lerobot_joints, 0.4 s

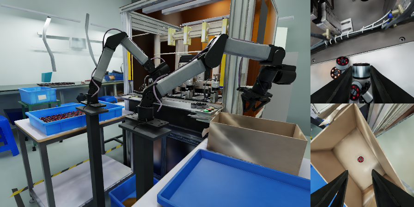R joints -44 150 140 -86 -19 -107, 381 -517 194, 15 31 -94, 89 -46 -1, 49. L joints -31 114 71 -13 -22 -13, 438 41 198, 63 6 -78, -14 -97 -19, 34. Camera -444 -705 376, 71 67 -21, 69 -73 0
{"right_j1.pos": -43.7, "right_j2.pos": 149.7, "right_j3.pos": 139.9, "right_j4.pos": -86.5, "right_j5.pos": -19.1, "right_j6.pos": -107.1, "right_grip.pos": 54, "left_j1.pos": -31.2, "left_j2.pos": 114.2, "left_j3.pos": 70.6, "left_j4.pos": -13.4, "left_j5.pos": -21.9, "left_j6.pos": -12.7, "left_grip.pos": 38}

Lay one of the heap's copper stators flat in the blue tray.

{"right_j1.pos": -43.7, "right_j2.pos": 149.7, "right_j3.pos": 139.9, "right_j4.pos": -86.5, "right_j5.pos": -19.1, "right_j6.pos": -107.1, "right_grip.pos": 55, "left_j1.pos": -28.8, "left_j2.pos": 101.7, "left_j3.pos": 71.0, "left_j4.pos": -27.0, "left_j5.pos": -20.4, "left_j6.pos": -16.3, "left_grip.pos": 0}
